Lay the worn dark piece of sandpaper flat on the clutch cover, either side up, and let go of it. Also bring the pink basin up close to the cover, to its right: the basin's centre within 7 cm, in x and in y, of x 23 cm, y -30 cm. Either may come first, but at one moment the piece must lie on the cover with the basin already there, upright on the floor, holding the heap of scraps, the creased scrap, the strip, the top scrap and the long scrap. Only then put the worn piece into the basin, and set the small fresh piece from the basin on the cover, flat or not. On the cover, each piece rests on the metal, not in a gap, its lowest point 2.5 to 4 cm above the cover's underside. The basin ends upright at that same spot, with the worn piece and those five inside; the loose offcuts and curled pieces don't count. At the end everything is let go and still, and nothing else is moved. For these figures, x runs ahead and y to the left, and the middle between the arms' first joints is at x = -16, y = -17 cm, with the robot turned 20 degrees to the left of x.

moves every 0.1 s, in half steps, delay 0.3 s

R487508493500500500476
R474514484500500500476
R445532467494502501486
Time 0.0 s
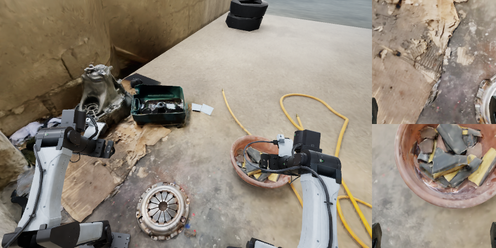C547 R592646332506587548599498490098 L418649349504590543599501489098

R421538452492504501500
R402550439486510503500
R397560432482516504500
R396570426478522504500
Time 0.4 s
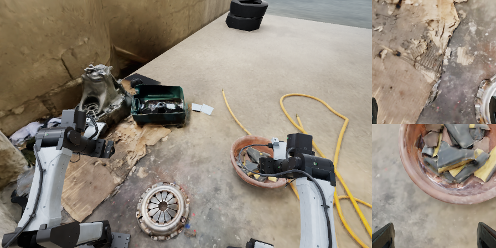C547 R586651329505589546600498493074 L418649349504590543599501489098

R400576422476526502500
R404578421476530500500
R408578425476532500500
R408580427476534500500
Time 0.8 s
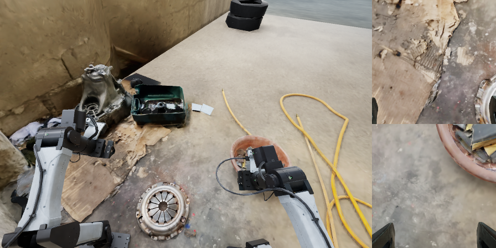C547 R566661319501593537600500498074 L418649349504590543599501489098

R409582431476534500500
R405584435478534500500
R401586437480532502500
R400588440480530504500
